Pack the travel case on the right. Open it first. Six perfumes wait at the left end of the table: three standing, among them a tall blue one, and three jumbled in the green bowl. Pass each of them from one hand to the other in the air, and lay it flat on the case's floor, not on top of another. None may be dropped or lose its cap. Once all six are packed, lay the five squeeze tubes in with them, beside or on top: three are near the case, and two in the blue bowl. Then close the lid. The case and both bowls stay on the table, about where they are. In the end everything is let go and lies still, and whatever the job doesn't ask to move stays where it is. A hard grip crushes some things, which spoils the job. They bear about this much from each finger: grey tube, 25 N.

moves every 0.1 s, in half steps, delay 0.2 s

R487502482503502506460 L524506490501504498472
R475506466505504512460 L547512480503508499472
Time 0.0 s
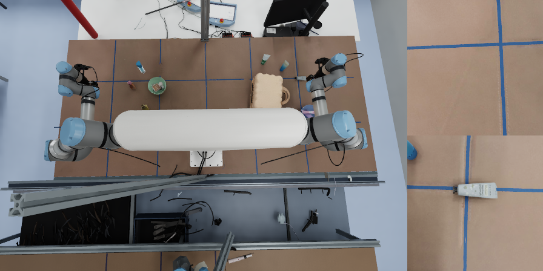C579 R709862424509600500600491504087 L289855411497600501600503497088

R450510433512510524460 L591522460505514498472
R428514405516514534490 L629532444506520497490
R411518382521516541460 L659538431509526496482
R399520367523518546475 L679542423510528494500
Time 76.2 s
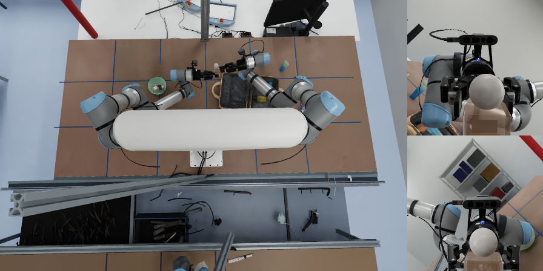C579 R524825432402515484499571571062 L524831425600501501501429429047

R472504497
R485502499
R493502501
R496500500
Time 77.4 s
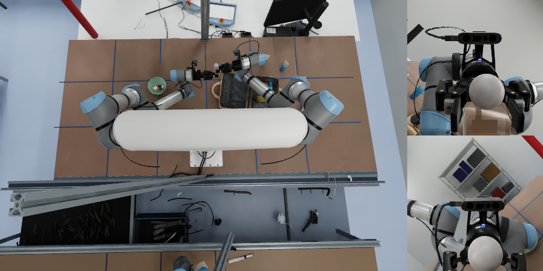C579 R518826431402515484499571571051 L524831425600501501501429429047

R500500500500500500460
R500500500500500500460
R500500500500500500460
hold
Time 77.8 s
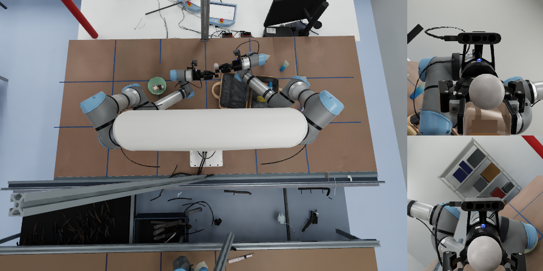C579 R518826431402515484499571571047 L524831425600500501501429429047

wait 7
L502500501500500500518
L502500501500500500518
L502500501500500500518
R501500498 L502500501500500500518
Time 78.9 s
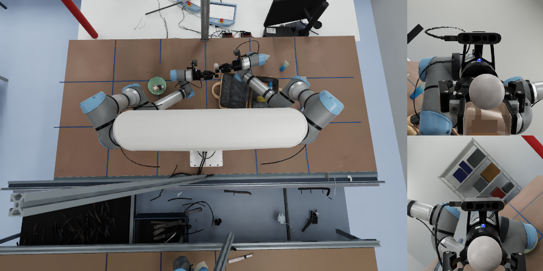C579 R518826431402515484499571571047 L524831425600500501501429429047

L500500500500500500518
hold
hold
hold
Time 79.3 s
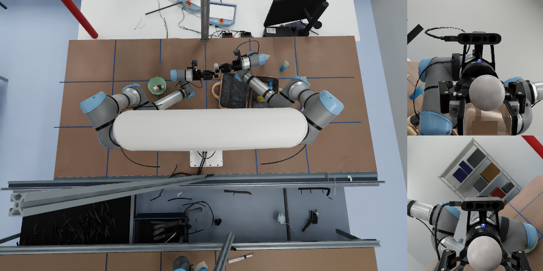C579 R518826431402515484499571571047 L525831425600500501501429429065

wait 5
R499500502
hold
R522500501 L475498500
R543500500499502497490 L450498501
R575512488495510484490 L414516500492488514500
R604522476491518470490 L385530500483476527500
R622534463488528455490 L368550498475464543500
R635544451484534444490 L357564496467454553500
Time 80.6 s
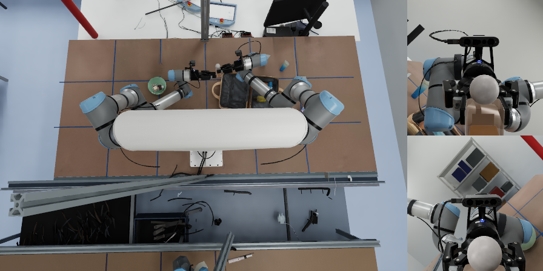C579 R524827430403518486503572570047 L518832425600503503504428431065

R641548444481538438490 L353572495464448560500
R646552439481540433490 L351576491459446564500
R647552436479542432490 L350580488458444566500
R651554433480542431490 L350582484457444568500
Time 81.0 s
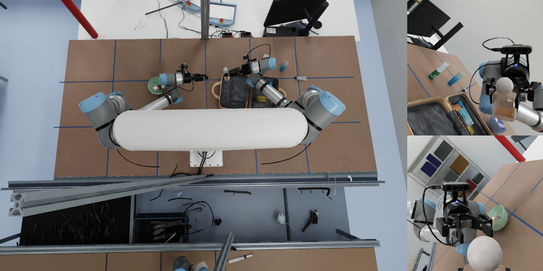C579 R540833425408540497530572562047 L501840425594527520533424444065

R654554432479544430490 L349582485457444568500
R655556431479544428490 L347582485457442568500
R657556430478544427490 L347582485457442568500
R659558426478544427490 L347582485457442568500
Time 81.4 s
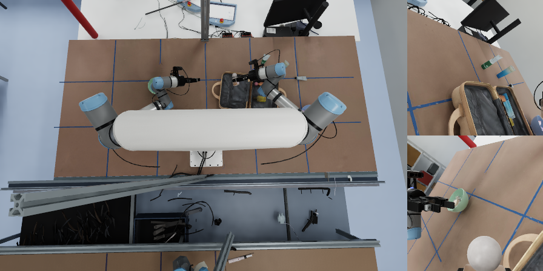C579 R557840417424565508560564548047 L483849424576556533564430469065

R660558424478544427490 L347582482457442568500
R662558425478544427490 L347582482457444568500
R662556425479544425490 L347582482457444568500
R663556424477544424490 L347580482457444568500
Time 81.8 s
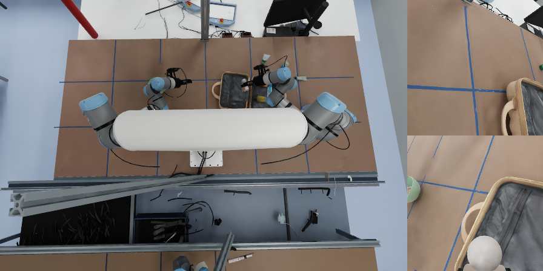C579 R576847409449585513584546529047 L465859423549580535586448499065

R663556424477544424490 L346578484459442569500
R663554424477544424490 L346574484459442569500
R658552425479544428490 L350570484460444567500
R651548429480542431490 L355568484461446565500
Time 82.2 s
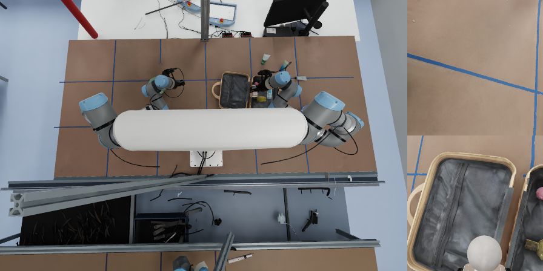C579 R595854400480597511598519509047 L447870421516595527594477527065

R628540439484536441490 L376558486465454556500
R606532450485530451490 L396548488471460546500
R572520466490520468490 L430532492480472533500
R545512479495512479490 L457520495488482518500
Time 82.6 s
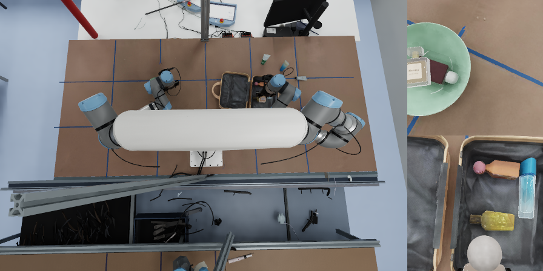C579 R612860392509600504599492492047 L431878419486598512588506548065

R522504489497506489490 L477510497494490511500
R510502494498502495490 L489504499497496505500
R504500497 L496502500
hold
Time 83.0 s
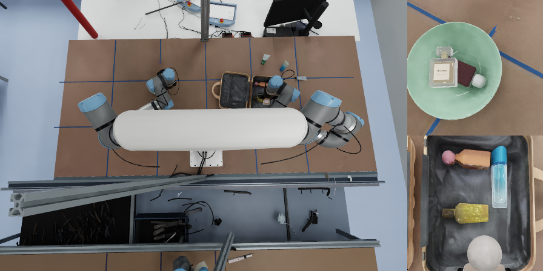C579 R617862390517598500598483487047 L426880418478597506583516553065

hold
hold
hold
hold
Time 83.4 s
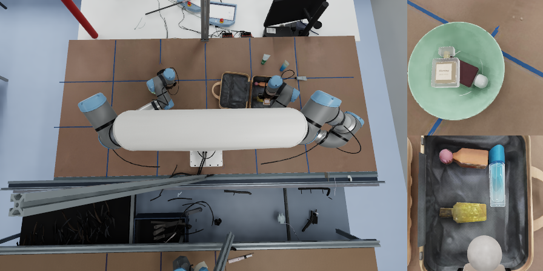C579 R618862389518598500598482487047 L425881418477597505583517553065

hold
R513522500 L485502508497500496486
R525542500 L470506514497498494486
R549586501 L449510523495498488486
R572622500 L432514530492498485490
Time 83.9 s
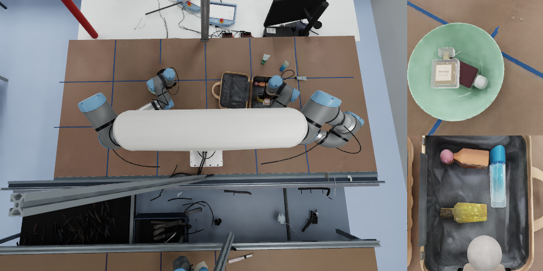C579 R618862390518598500598483488047 L425881419478597505583516553065

R583644501 L421516533492498482494
R589658500 L415516536492498482500
R573652498 L411516536490498481500
R556642498 L410516538490498481500
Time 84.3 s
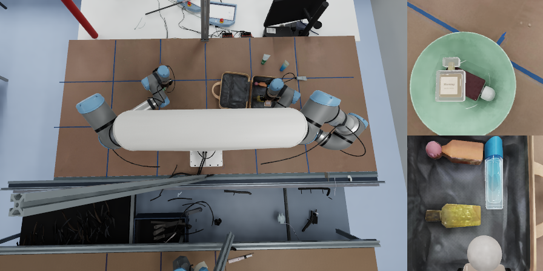C579 R626877390518598500598483488047 L417882423484599502584513554051

R538622497 L408516537490498481500
R522606496 L408516537490498481500
R515584497 L417514533492498482500
R507568499 L428514529492498485500
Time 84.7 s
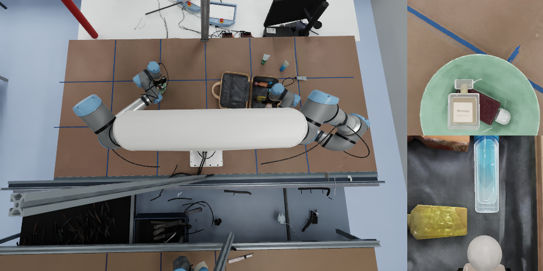C579 R632893390518598500598482488047 L406884427492600498584508554051

R504546500 L448510520495498488500
R503530499 L467506512498498492500
R503518499 L481504506
R501510498 L490502502
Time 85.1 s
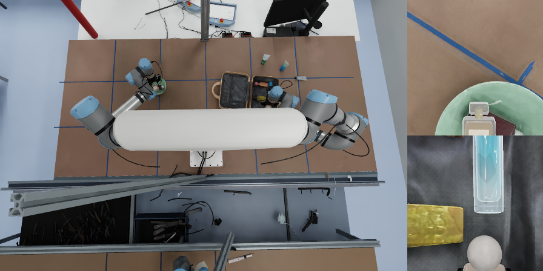C579 R632900390518598500598482488047 L398886431498600495584505554051

R501506498 L496502500
hold
hold
hold
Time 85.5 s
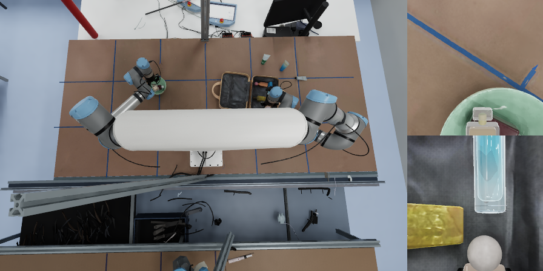C579 R632901390518598500598482488047 L397886431499600495584504554051

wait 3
L500516500
L499532497
L499546497
L500554496
L502544496
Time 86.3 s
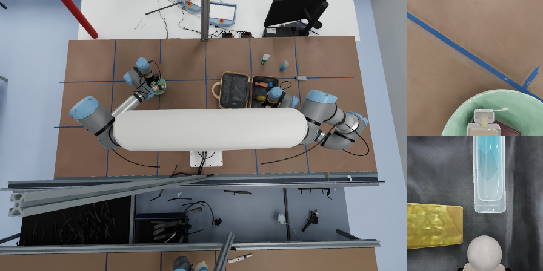C579 R633902390518598500598482487047 L397888431499600495584504555051

L502532496
L504518497
L504510497
L504506497
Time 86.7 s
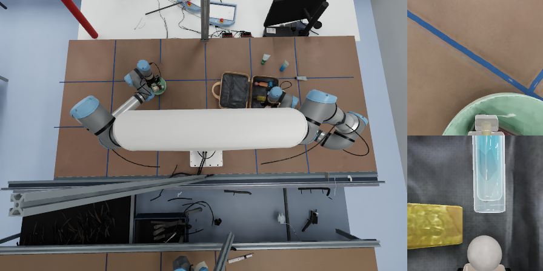C579 R633902390518598500598482487047 L396893431499600495583504555051

L504504497
L503502499
hold
hold
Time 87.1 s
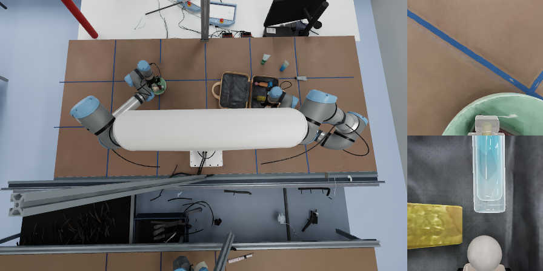C579 R633902390518598500598482487047 L397893431499600495584504555051

L502502501
L500504500
L500506500
L500506500
L500506500
L498506499
L498506499
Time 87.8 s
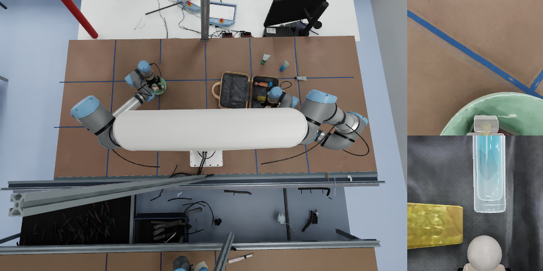C579 R633902390518598500598482487047 L397894431499600495584504555051

L498506499
L498504499
hold
hold
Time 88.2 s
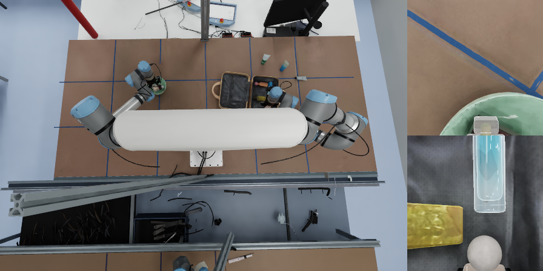C579 R633902390518598500598482487047 L397895430499600495584504554051

hold
hold
R500500500500500500514 L498500499499500502460
R500500500500500500508 L498500499499500502460
R500500500500500500508 L498500499499500502460
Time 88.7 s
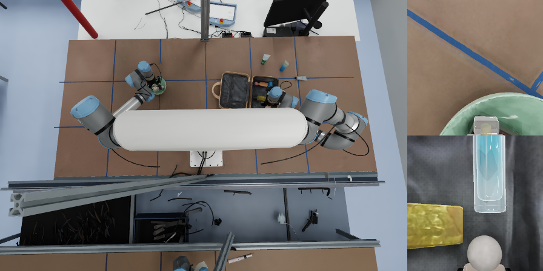C579 R633902390518598500598482487047 L397895430499600495584504555051

R500500500500500500508
R500500500500500500508 L502500501500500500460
L504500502500500500468
L504500502501500498468
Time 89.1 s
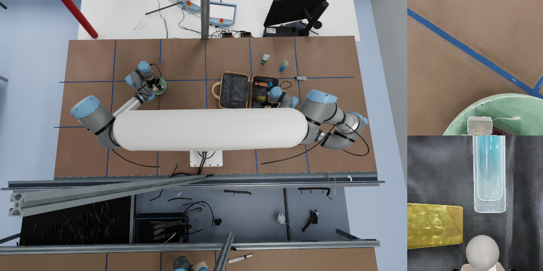C579 R633902390518598500598482487055 L396895430498600495584505555032

L502500501501500498468
hold
hold
hold
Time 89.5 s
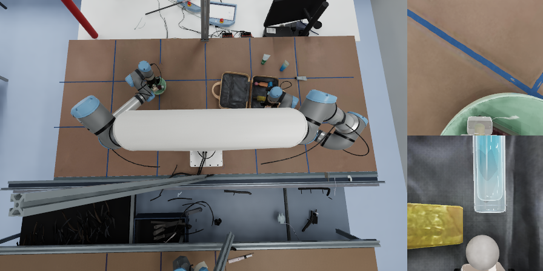C579 R633902390518598500598482487055 L397895430498600495584504555032

hold
hold
hold
hold
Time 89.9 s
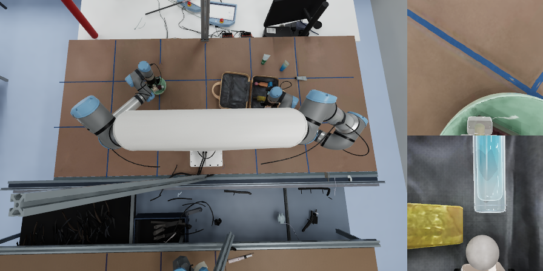C579 R633902390518598500598482487055 L397895430499600495584504555032

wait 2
R497476501 L499472502
R492454502 L499446502
R484412505501498503500 L529416502506508492490
R476378507502496508500 L561394501514514482490
R440374518507484524500 L611392500526526468490
R409382531511474542500 L650396498537534456490
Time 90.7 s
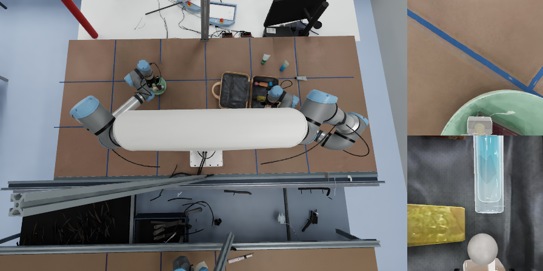C579 R631895390517599501598483488055 L398889430500600496584502554032

R379394540516464556500 L683400497544542447490
R361404548519456567500 L703406493550546440490
R351408550519452571500 L713408491552548437490
R348412551520450574500 L718408491553550435490
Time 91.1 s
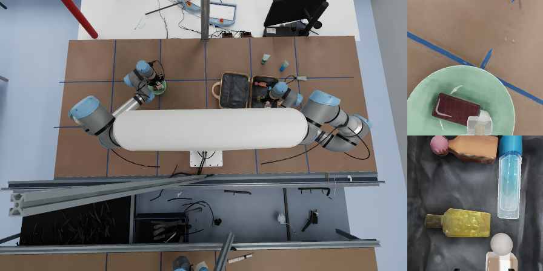C579 R622882393502600505600498496055 L413878431515599508589483542032

R346412552521450575500 L719406489553550435490
R346412552521450575500 L719406489553550435490
R346412552521450575500 L720406488553550435490
R346410552521448575500 L720406488553550435490
